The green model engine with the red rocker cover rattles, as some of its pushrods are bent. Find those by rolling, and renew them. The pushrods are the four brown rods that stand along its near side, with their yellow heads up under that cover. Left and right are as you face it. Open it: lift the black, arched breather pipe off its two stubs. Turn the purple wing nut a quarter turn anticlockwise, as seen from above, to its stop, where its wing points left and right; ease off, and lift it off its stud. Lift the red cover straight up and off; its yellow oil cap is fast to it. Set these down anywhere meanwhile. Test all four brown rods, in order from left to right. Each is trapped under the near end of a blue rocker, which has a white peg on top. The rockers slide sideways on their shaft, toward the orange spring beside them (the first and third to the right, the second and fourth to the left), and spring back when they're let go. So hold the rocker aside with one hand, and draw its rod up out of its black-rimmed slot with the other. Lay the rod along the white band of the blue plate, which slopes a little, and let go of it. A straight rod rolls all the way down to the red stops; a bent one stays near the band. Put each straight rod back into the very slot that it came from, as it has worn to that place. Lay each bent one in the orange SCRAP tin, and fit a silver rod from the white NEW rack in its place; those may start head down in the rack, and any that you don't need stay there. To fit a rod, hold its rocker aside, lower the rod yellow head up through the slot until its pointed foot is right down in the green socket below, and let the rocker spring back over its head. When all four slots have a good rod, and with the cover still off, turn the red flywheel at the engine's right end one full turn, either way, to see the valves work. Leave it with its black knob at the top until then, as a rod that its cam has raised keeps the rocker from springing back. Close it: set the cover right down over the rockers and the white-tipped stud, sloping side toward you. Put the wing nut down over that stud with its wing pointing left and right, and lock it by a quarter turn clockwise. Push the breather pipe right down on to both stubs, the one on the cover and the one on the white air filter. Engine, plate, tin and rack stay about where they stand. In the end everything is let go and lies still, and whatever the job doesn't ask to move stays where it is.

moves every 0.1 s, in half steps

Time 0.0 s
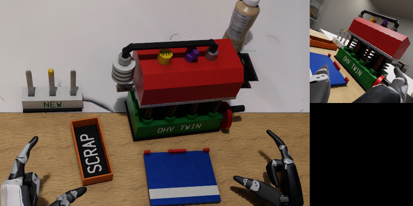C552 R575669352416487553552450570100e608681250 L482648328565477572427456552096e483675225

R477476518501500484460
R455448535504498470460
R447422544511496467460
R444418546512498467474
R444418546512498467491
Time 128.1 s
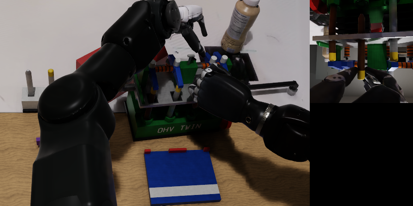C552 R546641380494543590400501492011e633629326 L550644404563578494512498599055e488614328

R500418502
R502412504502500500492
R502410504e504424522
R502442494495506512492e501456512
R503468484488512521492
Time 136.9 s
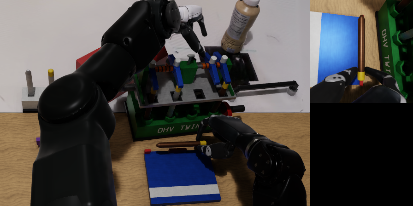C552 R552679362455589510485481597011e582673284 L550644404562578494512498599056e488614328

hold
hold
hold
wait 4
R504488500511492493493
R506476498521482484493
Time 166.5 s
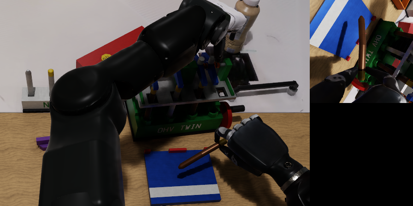C552 R558663354463580547440441554011e634665292 L559640396523597510547480586057e492611330

R488540467466522520493 L496502502
R488536467466524520493 L496502502
R488534469466524520493e407554425 L496502502
R486532469466524522493 L496502502
R486532469466522520493 L496502502
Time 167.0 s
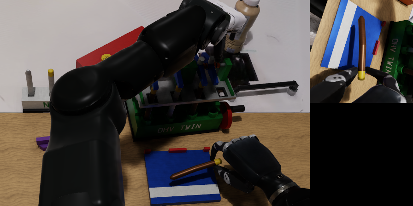C552 R557672347461586533462452579011e616677276 L559640396523597510547480586057e492611330

R490532471466522520493 L496502502
R492530475468524520493e406518437 L496502502
R492530475467526518493e402512441 L496502502
R486530473466524520493 L496502502
R485532481481512515493 L496502502
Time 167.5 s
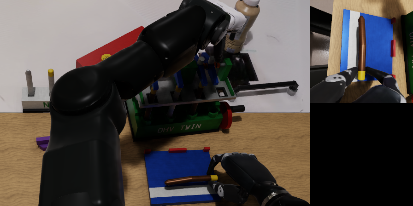C552 R556680341454587520484470594011e598680265 L559640396523597510547480586057e492611330

R491540491492504505493e459500453 L496502502
R500536494e461498455 L496502502
R497526492 L496502502
R496516496 L496502502
R498512498e471496480 L496502502
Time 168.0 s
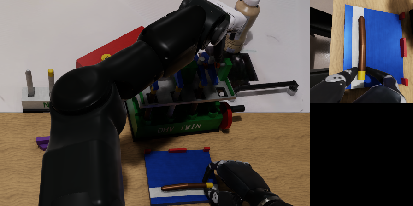C552 R556686341454587518486472595011e592680258 L559640396523597510547480586057e492611330

R498504498500500502525e467496482 L496502502
R496498496498502504525 L496502502
R498490498498500502516 L496502502
R500482498500500500505 L496502502
R500468500 L496502502
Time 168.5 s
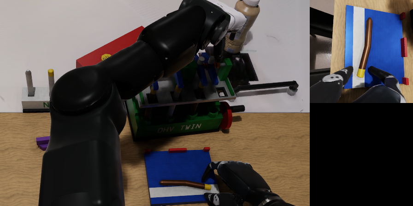C552 R557685340454587517486474595026e588680257 L559640396523597510547480586057e492611330

R498458502 L496502502
R496468504e479496514 L496502502
R496484504e484496505
R496496500 L496502502
L496502502
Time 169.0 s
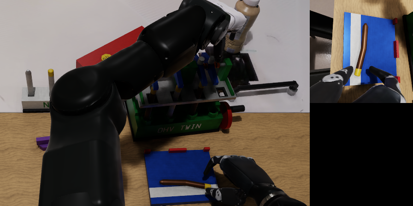C552 R556681340453586518487473595026e586679260 L559640396523597510547480586057e492611330

L496502502
L496502502
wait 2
L496502502
L496502502
L496502502
L496502502
hold
R511486515504498502496 L512500505
R522472530510494505500 L525498508
R537458547514494503500 L534498507
R544454553514496501500 L538496501
R535464543512498499500 L536496497
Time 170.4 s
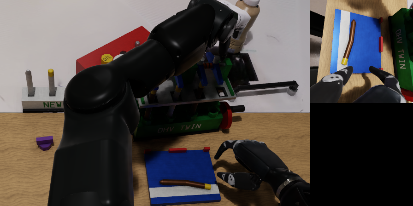C552 R561674347448583521484467593026e591679267 L562640399522597510544480587057e496610330

R535464543510498499500 L536496495
R537460547510496501500 L540494495500506498500e534508499
R540458551512498501500 L540494495502506498500e534508499
R536456553510498499500 L537484487498506496500
R534452553510496501500 L531470484498508496500
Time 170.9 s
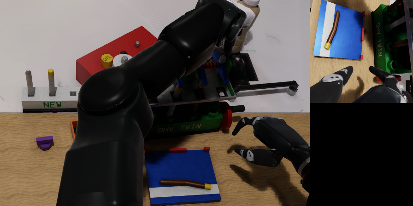C552 R569664358446580525482459589026e600677281 L564640401521597511543480588057e500611330

R532446555510496501500 L529462484498508496500
R524460552506498500532e520476558 L515464459503512492470
R512470549502494502532e516476553 L501472432505516486470
R507478547498492502516 L490482421507518484490e425564482
R507484535500496500505 L496492444503514488500e461556483
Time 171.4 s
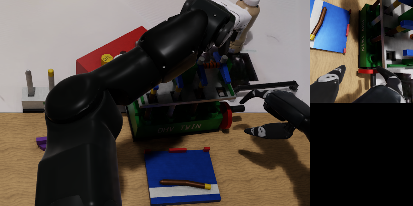C552 R572657369443578524479457588052e605672293 L559635392525596514546476586029e489615328

R507482535500498500500 L502502440501512486500
R505480538498494502500 L501508428505514486500
R507476547498494504500 L492512421507514486500
R507480537 L494512443503510490500e482566471
R505482534498498500500e530474534 L498514444501508490500e497574466
